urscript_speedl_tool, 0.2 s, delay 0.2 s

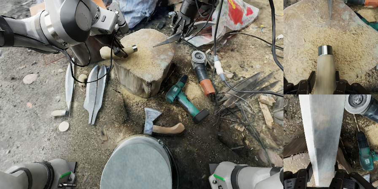R 168 491 543, -22 96 -16, 53 -2 -85, 44. L -84 482 443, 40 90 15, 35 0 -94, 42. Camera 711, 0 90 43, 100 0 0

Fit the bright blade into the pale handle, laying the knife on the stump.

speedl(in_tool([-0.040, -0.006, 0.020, -0.02, -0.01, 0.01]), a=5) # right
rq_move(243) # right
speedl(in_tool([0.000, 0.000, 0.000, 0.00, 0.00, 0.00]), a=5) # left
rq_move(247) # left
